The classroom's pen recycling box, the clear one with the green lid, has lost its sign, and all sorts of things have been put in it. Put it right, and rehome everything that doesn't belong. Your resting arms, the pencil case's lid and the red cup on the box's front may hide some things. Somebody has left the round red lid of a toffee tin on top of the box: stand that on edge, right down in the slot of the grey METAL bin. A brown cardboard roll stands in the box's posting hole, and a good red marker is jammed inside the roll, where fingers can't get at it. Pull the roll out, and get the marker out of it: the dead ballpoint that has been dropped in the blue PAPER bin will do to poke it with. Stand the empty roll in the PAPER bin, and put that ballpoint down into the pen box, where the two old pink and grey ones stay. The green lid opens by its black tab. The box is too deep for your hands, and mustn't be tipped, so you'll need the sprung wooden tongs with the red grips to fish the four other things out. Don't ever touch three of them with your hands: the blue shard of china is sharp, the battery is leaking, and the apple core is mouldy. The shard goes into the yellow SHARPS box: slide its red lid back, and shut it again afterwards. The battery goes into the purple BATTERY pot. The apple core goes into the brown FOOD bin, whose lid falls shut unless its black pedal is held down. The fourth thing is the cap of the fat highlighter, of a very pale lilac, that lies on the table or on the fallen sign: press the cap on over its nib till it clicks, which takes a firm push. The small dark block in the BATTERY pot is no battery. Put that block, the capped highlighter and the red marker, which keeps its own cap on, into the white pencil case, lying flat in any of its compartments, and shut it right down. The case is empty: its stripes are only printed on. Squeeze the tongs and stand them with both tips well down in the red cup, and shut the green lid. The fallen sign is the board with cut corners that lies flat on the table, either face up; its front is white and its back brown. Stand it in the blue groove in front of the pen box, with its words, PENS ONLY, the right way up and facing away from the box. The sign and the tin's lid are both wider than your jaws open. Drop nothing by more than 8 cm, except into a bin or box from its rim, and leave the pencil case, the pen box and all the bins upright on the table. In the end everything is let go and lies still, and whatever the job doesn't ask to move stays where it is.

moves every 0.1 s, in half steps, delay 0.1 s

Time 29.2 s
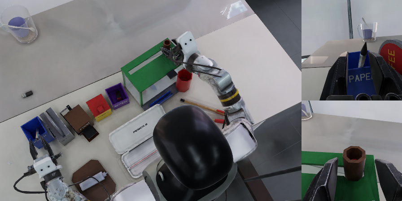C567 R510700390437535569574501567045e565699325 L410708314453483587587508549024e469707250

R495492501 L502496508
R495494501 L502496508
R497496501 L501496505
R498496499 L500496504
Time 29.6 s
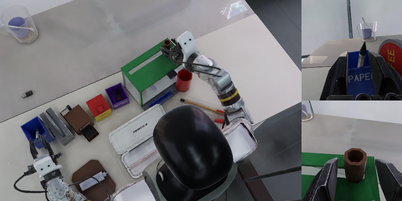C567 R510699390436535569574501568045e565699325 L410708314454483587587508548024e469707250

L501496503
hold
hold
hold
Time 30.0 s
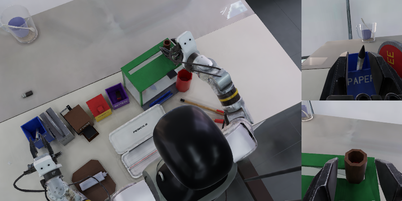C567 R509699390436534569574501568044e565699325 L410707315454483587588508548024e469707250

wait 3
R500500500498498499460 L500502500500500500477
R500500500498498499460 L500502500500500500477
R502502501500500500471 L500502500500500500490
R502502501500500500477 L500502500498500499494
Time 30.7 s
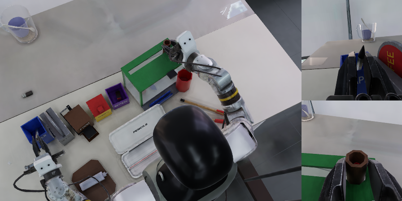C567 R509699390436535568573501568024e565699325 L410707315454483587587508548007e469707250

R502502501500500500476 L500502500498500499494
R502502501500500500476 L500502500500500500494
hold
hold
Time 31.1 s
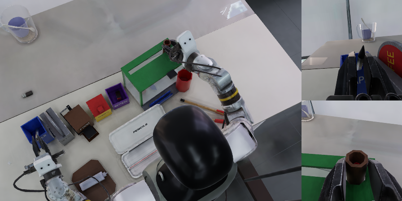C567 R509699390436534568573501568024e565699325 L410707315454483587588508548007e469707250

hold
hold
R500476500500496500490 L501468498494500494494
R501450498500490500490 L503434495488500489494
R500414496503476502490 L505402499482502480494
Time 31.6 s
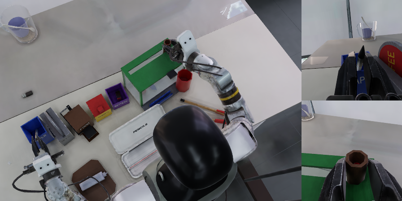C567 R510697390435535567572500570024e565697327 L410705314454487588587509548007e468705248

R501394491507468504490 L506386506480504475494
R503392488507462504490 L506386506476504470494
R504394486506462506490 L506392501474502469494
R504416489504470505490 L506434497484500479494
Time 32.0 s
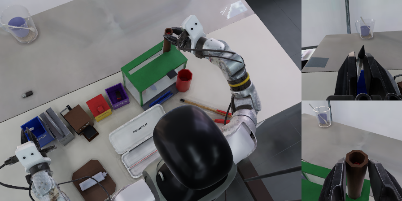C567 R509680389422532554556497583024e568688333 L410686315454506589589504546007e460695239

R505442491501480505490 L505470496495500488494
R503460495501486505490 L497490494
R502466497502490504490 L494488494
R501470498502492504490 L493486496
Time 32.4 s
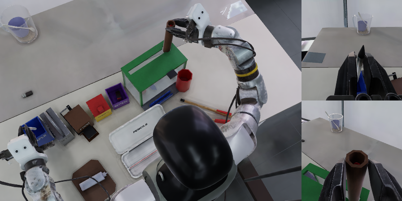C567 R510670387416530544546496589024e570680336 L411682315456515589590499545007e455690238

R501476498501492503490 L493486496
R501478498501492503490 L495490497
R501476498503494502490 L497494498
R501476498503494502490
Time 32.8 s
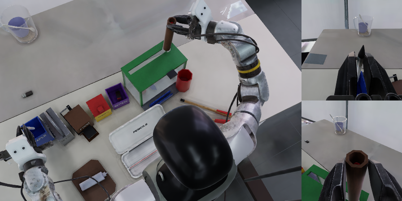C567 R510667387414530541541496591024e570678337 L411680314455514588589500545007e455690238

R501480498
R500486500
R500492500
R500492500
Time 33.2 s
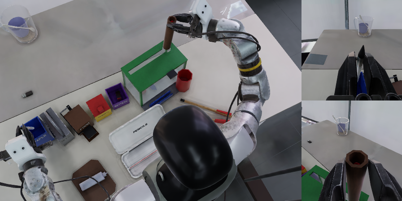C567 R510665386412529538539495592024e570676338 L411680314455514588589500545007e455690238

R500492500
R502492501
R502492501
R502494501
R500494500
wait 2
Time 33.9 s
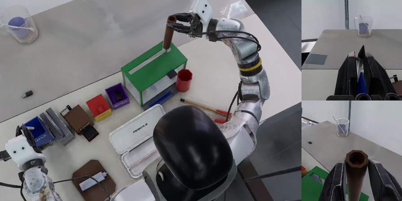C567 R510664386412528538539495592024e570676338 L411680314455514588589500545007e455690238

hold
hold
R473496487502492504490 L523486513498510503494
R446490473505484507490 L544470528494518506494
R427490462506478510490 L560462537493524508494
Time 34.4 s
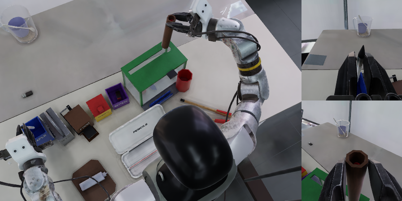C567 R508663385411526537537495593024e569677338 L412679316457514589590501543007e454689239

R425494459507478508490 L561462538494524506494
R426494457507480508490 L562466536494524506494
R427492455507480508490 L562468536493524505494
R427494451504480509490 L564472537493526505494
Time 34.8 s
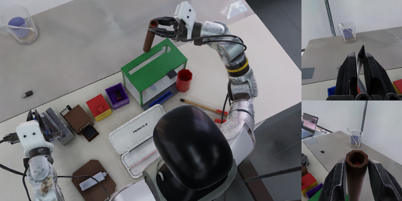C567 R495660379405519527526494596024e563679340 L423670322470514594595508529007e450683241

R426498448504482509490 L564474537491526504494
R429498447502482508490 L562474536491524504494
R431500444502484508490 L562476533491522504494
R432502442502484508490 L562478533492522502494
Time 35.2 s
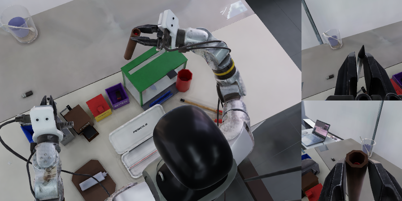C567 R483659370402512517517494598024e555682341 L434663329484516597598514513007e445676246

R432504438502486508490 L557480533492522502494
R442518441505486503490 L559480534492522502494
R451536444507486500490 L559482534492520502494
R458546448509488496490 L559482534494520503494
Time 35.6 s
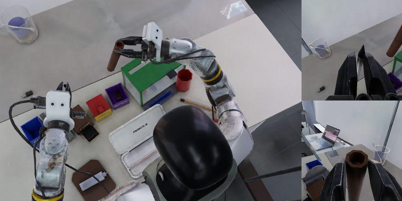C567 R472661361401508509508494599024e549685340 L447656335498519598598520498007e442668251

R482562467513492489490 L555484532490520501494
R504572481519494483490 L554484534488520500494
R518578492521494480490 L551488532486518501494
R510546490514494487490 L551490532484518500494
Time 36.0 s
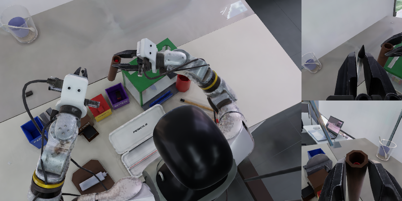C567 R471672357401515506504486599024e551689338 L459648340512519597595525484007e441660260

R500518488507494495490 L551484532481516501494
R495502488 L551478532483516502494
R495504493 L546478529481516501494
R497502494 L539482525484514500494
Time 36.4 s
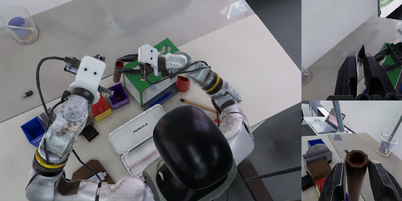C567 R472676356402519505502482598024e554690337 L471642345524526594592526469007e442654272

R496502495 L531482523486510501494
R498502496 L526484519488508500494
R498500496 L518488517490504501494
L514500515493504500494
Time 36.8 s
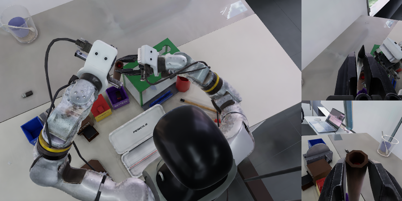C567 R472676356402519505501481598024e554690337 L478637348532532589588524460007e445648280

L514508515495504501494
L515510513495504501494
L514508512495504501494
L515506511497504501494
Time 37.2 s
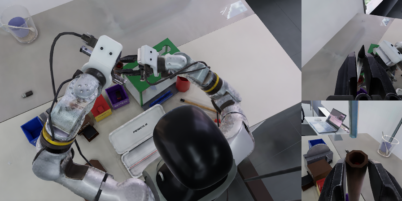C567 R472676356402519504501481598024e554690337 L481638349534535587587523457007e447646282

L515506511497504501494
L515506511497504501494
L508504509e504492500
L505498507e504490498
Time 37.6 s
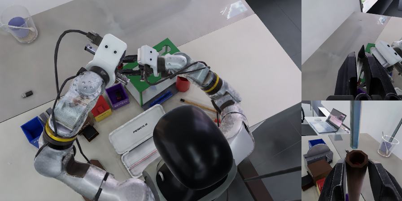C567 R472676356402519504501482598024e554690337 L483640350536537585586523454007e447646284

L504496505
L507498504
L504498505
L504496505
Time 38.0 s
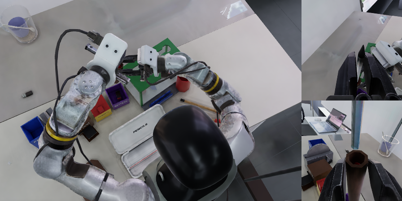C567 R472676356402519504501482598024e554690337 L483640350536538585586523454007e447645283

L502496504
hold
hold
hold
